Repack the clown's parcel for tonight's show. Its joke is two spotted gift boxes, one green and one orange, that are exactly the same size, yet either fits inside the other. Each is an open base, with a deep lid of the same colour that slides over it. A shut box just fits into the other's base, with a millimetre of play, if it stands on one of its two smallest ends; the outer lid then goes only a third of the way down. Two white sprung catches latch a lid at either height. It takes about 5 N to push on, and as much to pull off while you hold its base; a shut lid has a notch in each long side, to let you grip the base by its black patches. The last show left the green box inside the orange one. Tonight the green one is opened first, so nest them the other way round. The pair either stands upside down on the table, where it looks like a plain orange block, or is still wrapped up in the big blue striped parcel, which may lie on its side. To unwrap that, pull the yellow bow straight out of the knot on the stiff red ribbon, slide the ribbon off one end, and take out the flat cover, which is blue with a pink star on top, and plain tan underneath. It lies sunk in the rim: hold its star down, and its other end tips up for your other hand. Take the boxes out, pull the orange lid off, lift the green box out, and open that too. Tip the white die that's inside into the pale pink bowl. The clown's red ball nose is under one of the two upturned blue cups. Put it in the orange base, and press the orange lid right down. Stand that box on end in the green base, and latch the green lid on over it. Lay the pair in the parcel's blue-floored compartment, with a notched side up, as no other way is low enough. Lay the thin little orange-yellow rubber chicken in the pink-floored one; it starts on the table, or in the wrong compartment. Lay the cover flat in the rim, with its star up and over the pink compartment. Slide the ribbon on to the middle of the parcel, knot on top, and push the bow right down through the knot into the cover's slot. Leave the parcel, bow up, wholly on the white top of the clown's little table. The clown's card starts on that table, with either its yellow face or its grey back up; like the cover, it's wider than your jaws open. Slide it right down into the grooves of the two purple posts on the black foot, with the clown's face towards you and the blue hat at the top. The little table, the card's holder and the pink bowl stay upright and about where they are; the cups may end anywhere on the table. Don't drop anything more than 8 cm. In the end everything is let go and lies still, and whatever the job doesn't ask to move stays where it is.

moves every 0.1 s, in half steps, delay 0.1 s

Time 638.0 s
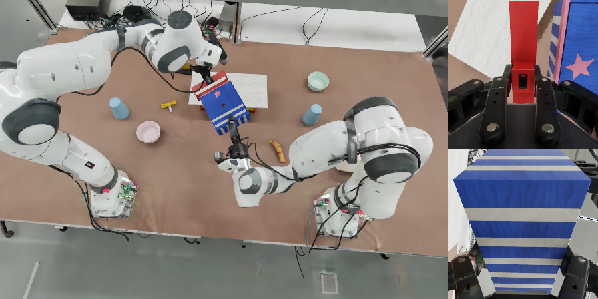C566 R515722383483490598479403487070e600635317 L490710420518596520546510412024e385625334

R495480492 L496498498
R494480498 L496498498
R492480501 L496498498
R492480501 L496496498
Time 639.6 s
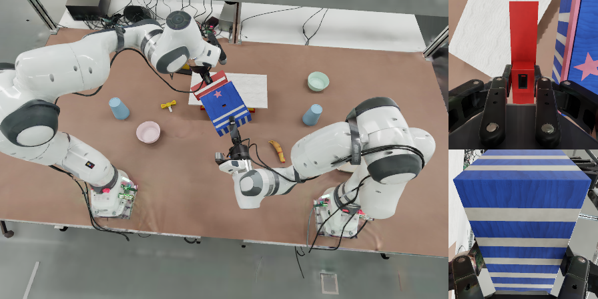C566 R515719382484489598480403485070e601634317 L489710420518596521546511412024e384625333

R492498501
R497502510502510498490 L477504520494504506490
R503506518500520500490 L457508539487508513490
R506514524500528500490 L438512557481510519490
R498520520498524500490 L454508550481508515490
R494530523498526498490 L464514553481508513490
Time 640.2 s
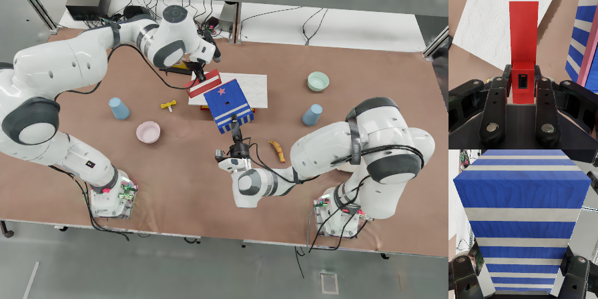C566 R518718383491488599481403486070e601635317 L481710424512598517542511410024e384625334

R494536527498530498490 L470522554479510514490
R498538530496536498490 L465530563477512514490
R494536527498528498490 L478528554481508511490
R494538531496530498490 L476534558483508509490
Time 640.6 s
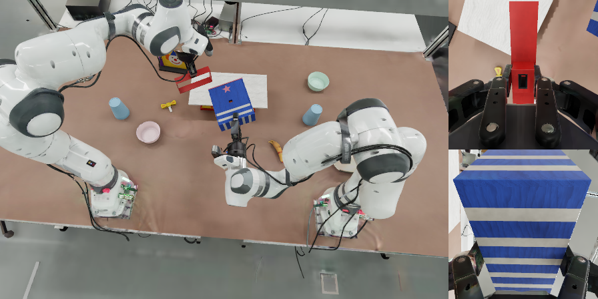C566 R519719385503489599482402489070e596637318 L471712431506599510537507408024e385626339

R499538534496532498490 L474540558485510509490
R503538538496536498490 L465546565487512509490
R498534532498528498490 L474538554488508507490
R499538534498530498490 L470542556490508507490
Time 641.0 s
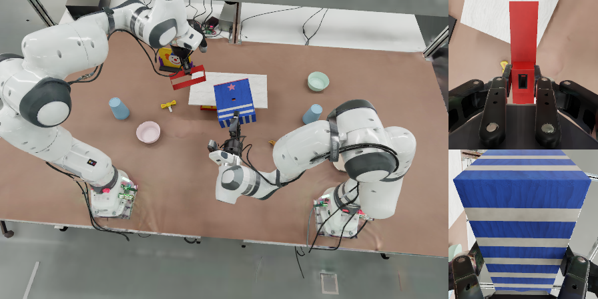C566 R521721388517490598483402493070e591641320 L464716439503600505533504406024e387626345

R503540536498532498490 L468546557492510507490
R507542540496536500490 L461554563492510507490
R503540536496530498490 L474546554494508504490
R503542540496530500490 L474552558496508502490
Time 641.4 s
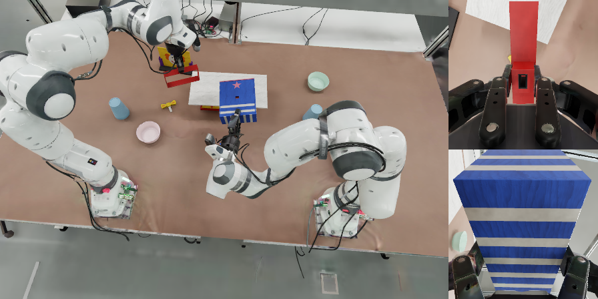C566 R523723392530491595484401496070e586645322 L457722445501600502529502404024e387627349

R509546543496532500490 L475558562498510500490
R514548549498534502490 L467566567498510500490
R509544543498528500490 L474558554498508500490
R512548549498526502490 L472564554498508502490
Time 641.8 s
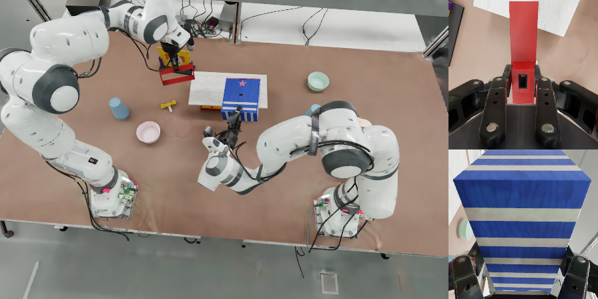C566 R526725396542493590486401499070e582649325 L450727452501600502525501403024e388628353

R518554555498526504490 L472570552500508502490
R525558560498528506490 L466576557500510502490
R520550553500522504490 L473568546500508500490
R520554555500514506490 L471572546500508500490
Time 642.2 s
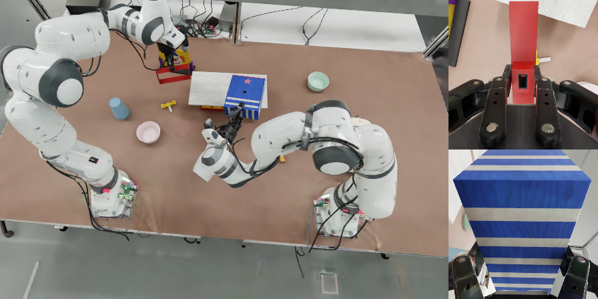C566 R529729403552496586488401502070e579653329 L444735459501600502522502402024e388630358

R522558556501508508490 L471576546500508502490
R527562562501504510490 L466584551500508502490
R520556555501502510490 L475572542498506502490
R524556558501492508490 L475578544498506502490
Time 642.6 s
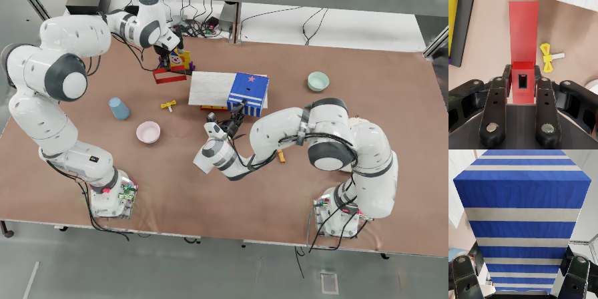C566 R532733409555498583492400503070e579655332 L438743464501600503518503402024e388631363

R525556560501484508490 L473582546500508502490
R527556566501474508490 L470588552500508502490
R524544556500476506490 L477576542500508502490
R528538552500474506490 L481576538498506502490
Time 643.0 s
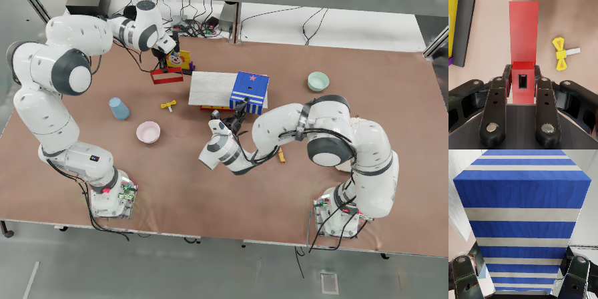C566 R535740416551501586496400503070e580655335 L432751470500600503515503401024e388634368

R526532546500472506490 L487572535498506502490
R521530545500472506490 L488568533
R521530541500474504490 L490564533
R518524531500480502490 L498552528
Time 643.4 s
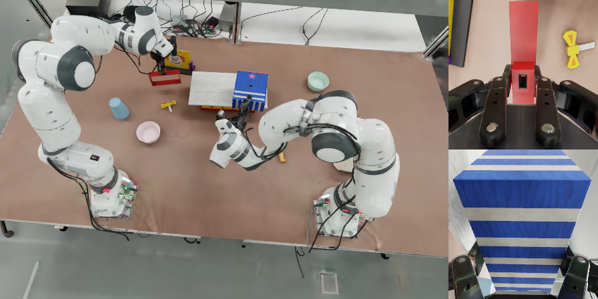C566 R538744422542502591499400503070e583652337 L428759472500600503513503401024e388636373

R512526523500486502490 L504548524
R507526517498488502490 L508544521
R501528514500490502490 L509542519
R501530516500490502490 L509542519
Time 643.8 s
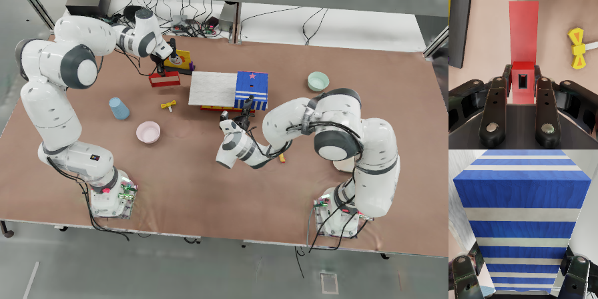C566 R540746424538503593499400503070e584651337 L427763473500600503513503401024e388638375

R503530518500492500490 L507544519
R503534518500492500490 L507544519
R502536520500492500490 L507544517
R502532520500494500490 L507538517
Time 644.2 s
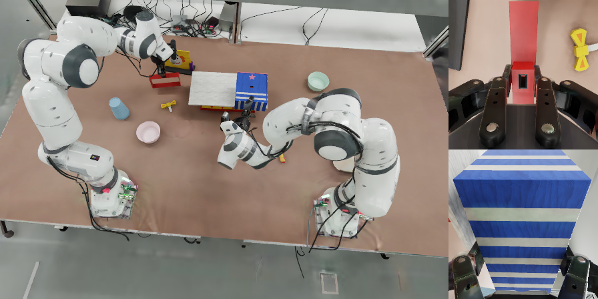C566 R540748424536503593500400503070e584651337 L427766474500600503513503401024e389639377

R499530518500494500490 L509532517
R499528518 L509528515
R497526518 L509524515
R497526518 L509524515
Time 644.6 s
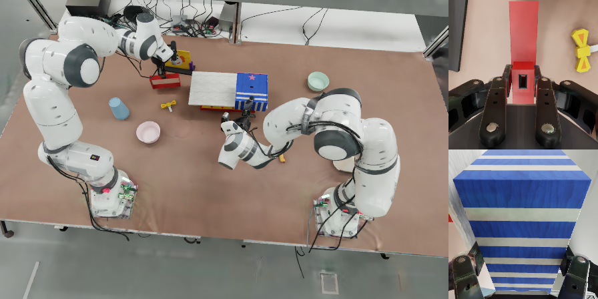C566 R540749424536503593500400504070e585651337 L427768474500600503512503401024e389640378

R497526518 L509524515
R499526518 L509524515
R499526518 L509522515
R501524516 L509518513
R499520512 L507510508
R499518510 L504502504
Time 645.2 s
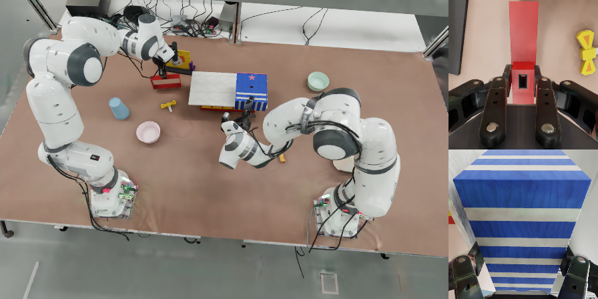C566 R540750425535503594500400504070e584651338 L428770476500600503512503401024e390641380

R499514508 L504498500
R498512506 L504496498
R498510506 L504496498
R498510506 L504496498
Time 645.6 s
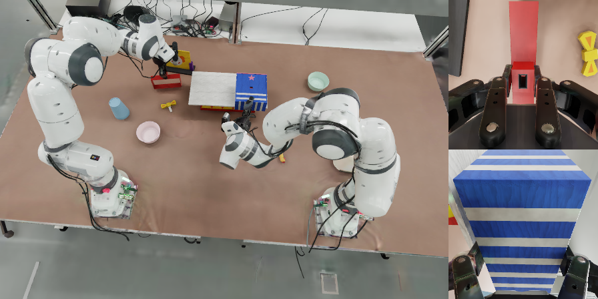C566 R540751425534503594500400504070e584652338 L428771476500600503512503401024e390642381

R498510506 L504496498
R498508506 L502498498
R498506506 L502498496
R498504504 L502498496
L502498496
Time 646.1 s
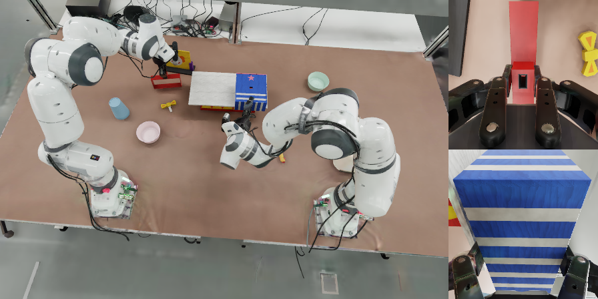C566 R540752426533503594499400504070e584652339 L428771476500600503512503401024e390642381

L502498496
L502498496
L502498496
L502498496
L502498496
L502498496
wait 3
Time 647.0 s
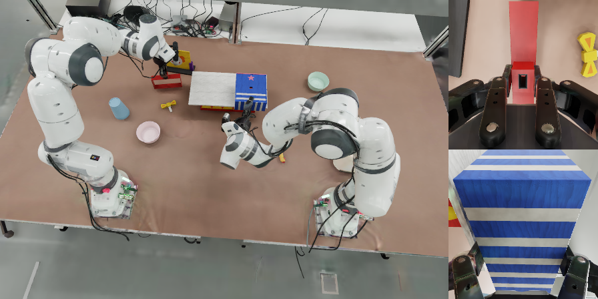C566 R540752426533503594500400503070e584653339 L428771476500600503512503401024e390642381

hold
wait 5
R502506500502500500490 L496508498500502500490
R502514500 L496516500
R502514500 L496516500
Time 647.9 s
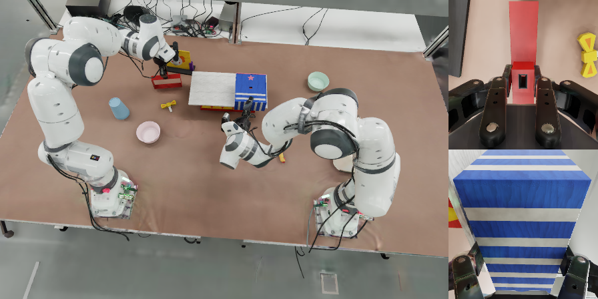C566 R540752426533503594500400503070e583653339 L428771476500600503512503401024e390642381

R500516498504500502490 L496522500502504500490
R498514498 L498528502
R498512498 L498532504
R500512498506498502490 L500528506
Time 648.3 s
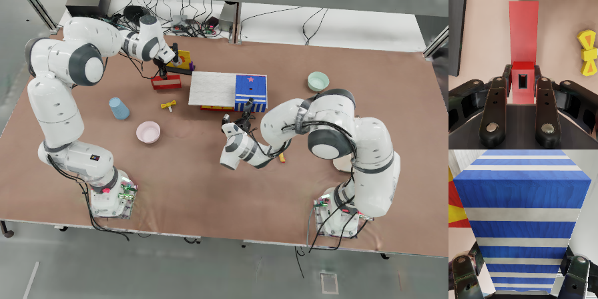C566 R540755426533503594500400503070e582655340 L428772475499600503511503401024e390642381

R500512498508498501490 L501524508
R500512498508500499490 L503518510
R500506498506500500490 L503514510
L503512508
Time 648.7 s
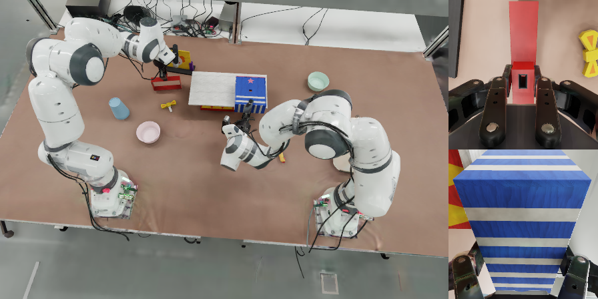C566 R540758426533503594501400502070e581656340 L427774475499600503511503401024e390643382

R500496496 L502510506
R500496496 L500508506
R500496496 L500508506
R500496496 L500506504
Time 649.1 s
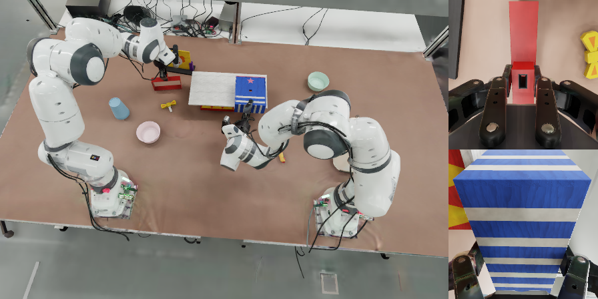C566 R540758427533502594501400502070e580657341 L428775476499600503511503401024e390643382

R500496496 L500506504
R500496494 L500504504
R500496494 L500504504
R500496494 L500504504
R500496496 L500504504
R500496496 L500504504
R500496496 L500504504
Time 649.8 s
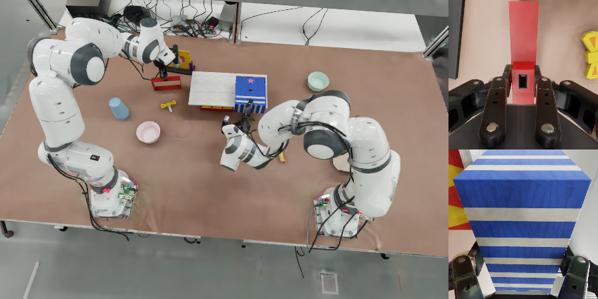C566 R540758427533502594501400501070e580657341 L428775476499600504511504401024e390643382

R500496496 L500504502
R500496496 L500504502
R500496496
R500496498
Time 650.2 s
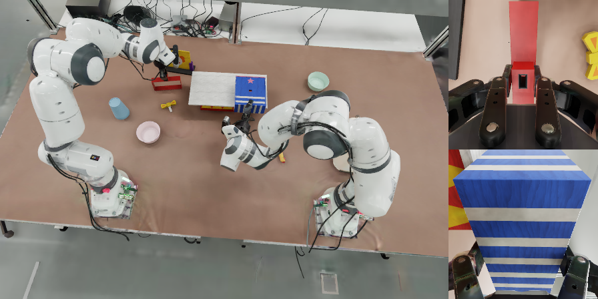C566 R540758426533501594501400501070e580657340 L428775476499600504511504401024e390643382

hold
hold
hold
hold
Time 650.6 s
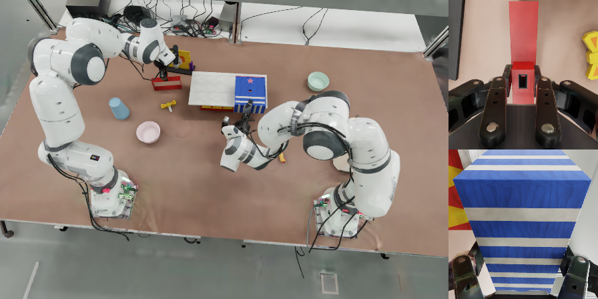C566 R540758426533500595501400500070e580657340 L428775476499600504511504401024e390643382

hold
R502500498500500500515 L500500502500500500531
R502500498500500500515 L500500502500500500531
R502500498500500500515 L500500502500500500531
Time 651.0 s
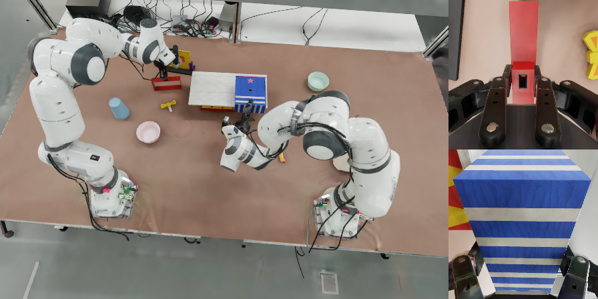C566 R540758426533500594501400500072e580657340 L428775476499600504510504401028e390643382

R500502498500500500510 L500500500500500500523
R498510498 L500500500500500500512
R500512498
R500512498
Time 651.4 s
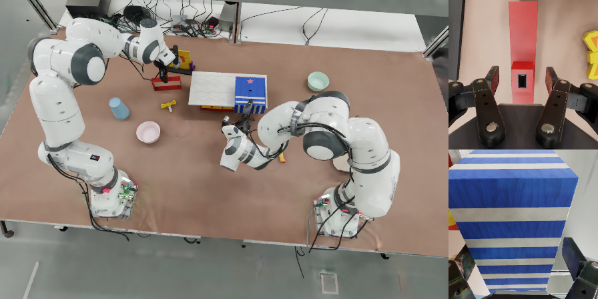C566 R540756426533499594500400498085e580657340 L428775476499600504510504401055e390643382

R500512498
R500512498
R500512498
R500512498
R500512498
R500512498
R500510500
R502508500
R504506500
R504506500
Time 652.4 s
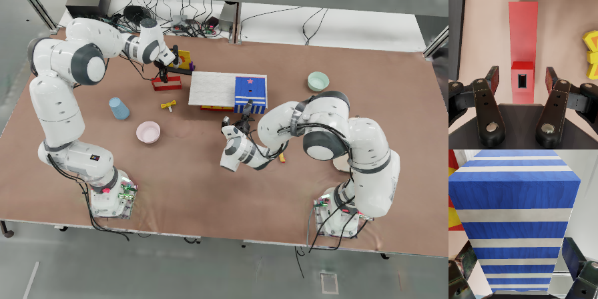C566 R540757426533500595501400499085e580657340 L428775476499600504510504401055e390643382

R504506500
R504506500
R504506500
R504504500
R504504500
R504502502
R504502502
R504502502
R504502502
R504502502
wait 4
L500470500
L502442498
L514416495498494498500
L525394486498490498500
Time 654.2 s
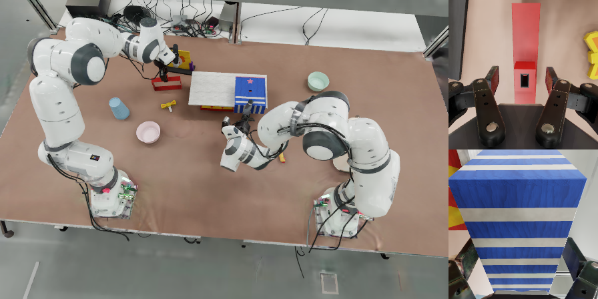C566 R540758426533500595501400500085e580658340 L428774477499600504510504401055e390643382

L531398480498488496500
L550404472496480494500
L566416467495472490500
L580422466493468488500
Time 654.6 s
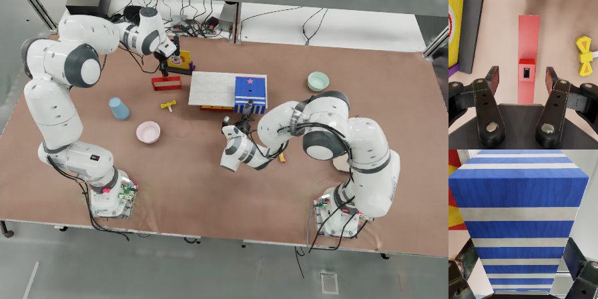C566 R540758426533500594501400500085e580658340 L432761477500600505514505401055e390639377

L566440471493474490500
L568440471493474490500
L572438470493470490500
L582432468493466488500
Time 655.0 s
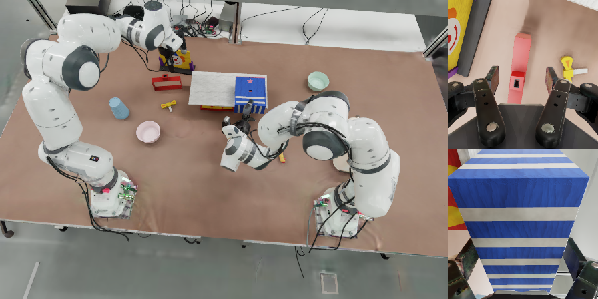C566 R540758426533500594501400500085e580658340 L441754475502600504526504403055e391638375

L568440469493474490500
L572440468493474490500
L576440466491470489500
L586438465491466489500
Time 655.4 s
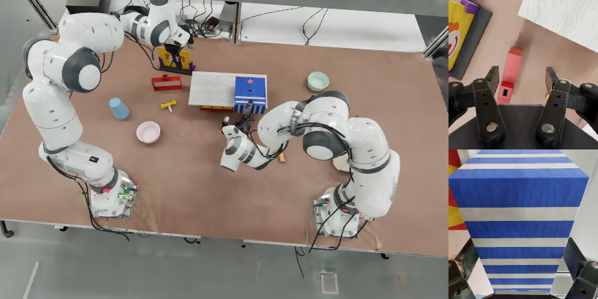C566 R540758426533500594501400500085e580658340 L450748474505600504537502407055e393638374

L570448469491472491500
R495500482 L576448468491472491500
R489498467 L582450468491468489500
R486498453 L594448467491464487500
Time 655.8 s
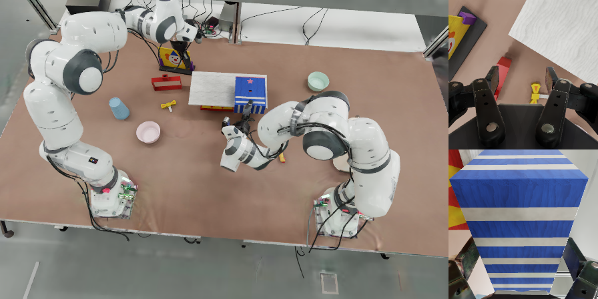C566 R540758426532500595501400500085e580658340 L460742472508600504549499413055e394638373

R491496461 L576458470491472489500
R489484459498500498500 L580462470489472489500
R487474455494498500500 L584466472487468489500
R484464449492496501500 L596466473487464487500
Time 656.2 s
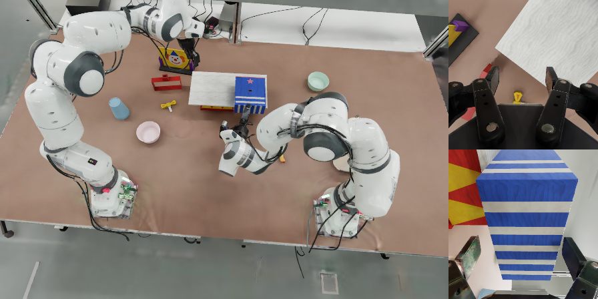C566 R537759420532503595502400502085e580657339 L470737469512599504560496420055e397638372

R485446459484492501500 L610468472487462487500
R488434473478488500500 L616472471485462487500
R493428486474484498500 L616476473485462487500
R500424494472484498500 L616480475483462487500
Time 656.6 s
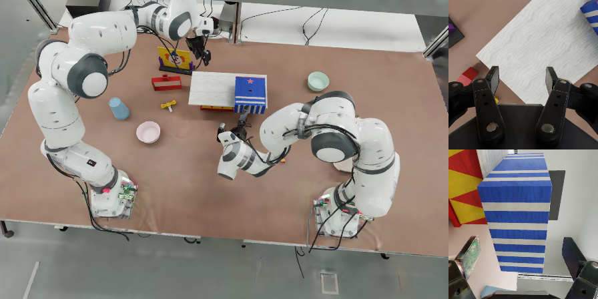C566 R533755415528510596504401509085e584652336 L483733466516599503572491432055e400639372

R504426498470484500500 L616484475483462485500
R504430498470484500500 L612486475483462487500
R504430496470482498500 L612490475483462487500
R502432494472482498500 L614492475483462487500
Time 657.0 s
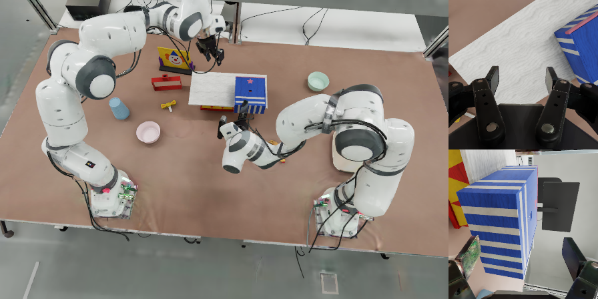C566 R531747416519525595506403524085e596641333 L497731463520598502583484446055e405642374

R502434494472482498500 L612494473483464487500
R501434492474482500500 L614500473483464487500
R500432494474482500500 L616506475481464487500
R500434494474482500500 L615510477481464485500
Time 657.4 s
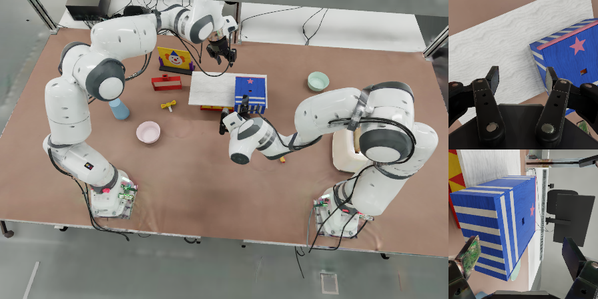C566 R530739416510538592506408538085e607633329 L511731460524597501590478462055e410646376

R502448496482486497500 L617514479483464485500
R506464496490492497500 L617518479483462485500
R508480495496496494500 L615518481483462487500
R506492496498498494500 L589512485487472489500
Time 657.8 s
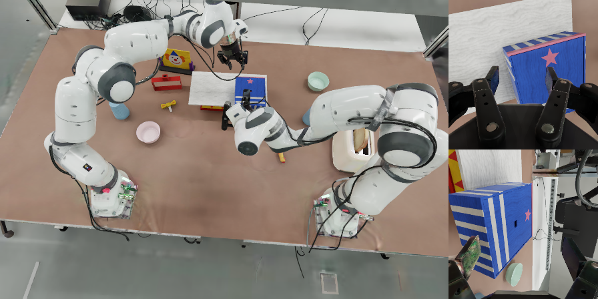C566 R529733415504546589505411546085e615629325 L524734457528596499594472479055e416652378

R504492498498498494500 L575518490489478491500
R502490498498498494500 L564522493491480491500
R500490500498498494500 L558524494491482491500
R500488500498498494500 L552522492491484491500
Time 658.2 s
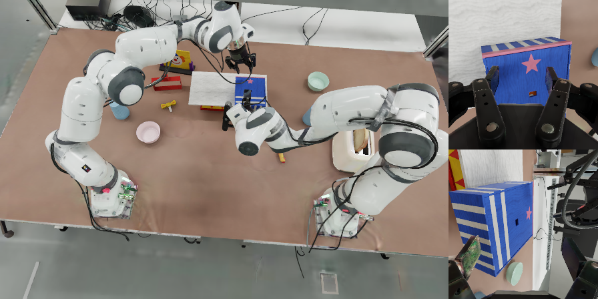C566 R530733415504546589505411546085e616629325 L533739455531595499595470489055e421657380

R500488500498498494500 L542520493493488492500
R500488500498498494500 L532516494494490494500
R500488500498498494500 L526514494496492494500
R500488500 L524512494496494494500
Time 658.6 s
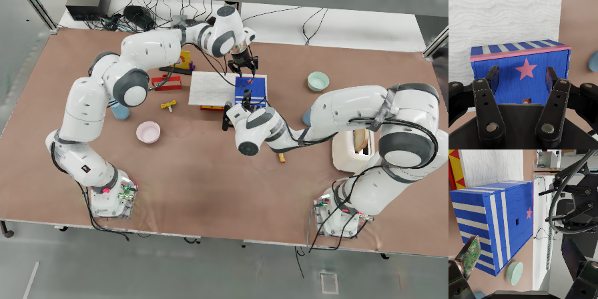C566 R530733415505547588504412546085e616629325 L536743455532595499595468493055e423660381

R498486500 L524510494496494494500
R498486500 L521512492496494494500
R498486502 L521512490496494494500
R498486502 L519506491496494494500
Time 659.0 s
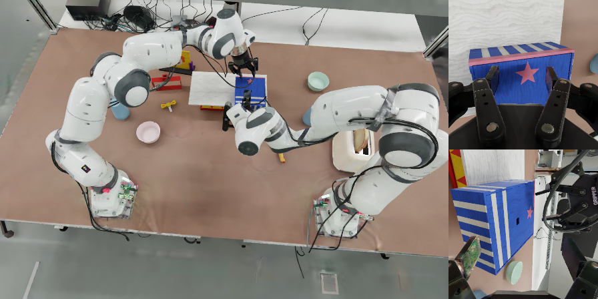C566 R530734415505547588503412547085e616629325 L537746456532595499594468493055e424661382

R498486502 L519502489496496496500
R498486502 L517496489496496496500
R498486502 L517494489496496496500
R498488502 L517494491496496496500
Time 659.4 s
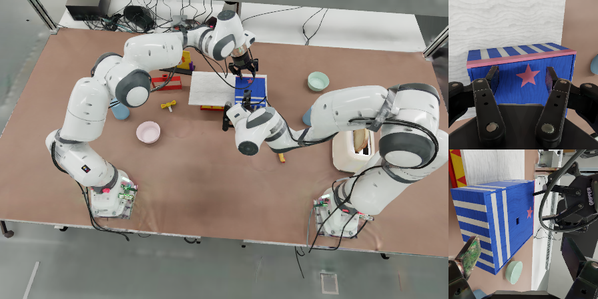C566 R530733415505547588503412547085e616629325 L537747456532595499594468494055e424662382

R498492502 L517494491496496496500
R498496500 L517494491496496496500
L517494491496496496500
L517494491496496496500
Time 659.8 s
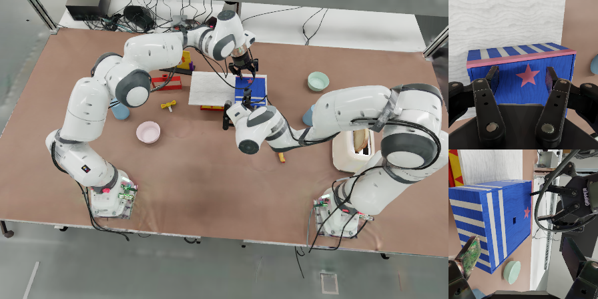C566 R530732415505547588502412547085e617629324 L537747455532595498594468494055e424662382

L515494491498496496500
L512494495
L506498500
hold
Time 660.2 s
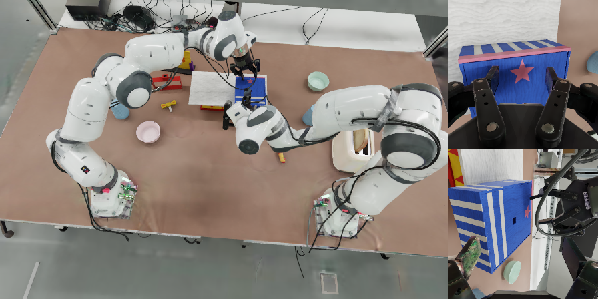C566 R530732415505547588502412547085e617629324 L539747454533594498594466495055e425662381

hold
hold
hold
hold
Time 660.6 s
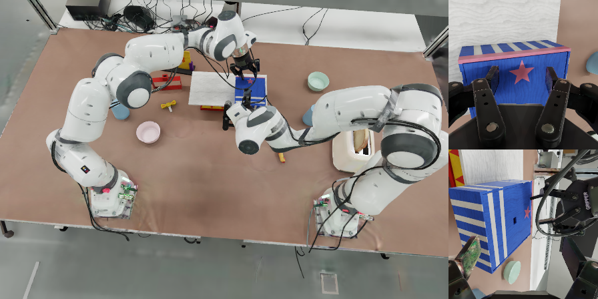C566 R530732415505547588502412547085e617629324 L539747454534594498594466495055e425662381

hold
hold
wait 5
R498500500500500500465 L500500498500500500460
R498500500500500500465 L500498500500500500460
